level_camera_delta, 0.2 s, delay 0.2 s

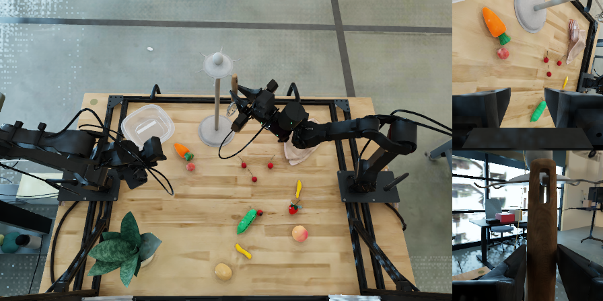R 51 722 511, -77 -16 62, 63 -4 77, 23. L -180 841 334, 65 73 23, 71 -68 16, 42. Camera 1052, 3 91 40, 100 -3 0

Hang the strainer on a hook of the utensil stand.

R500503500500500500527 L500500500500500500501
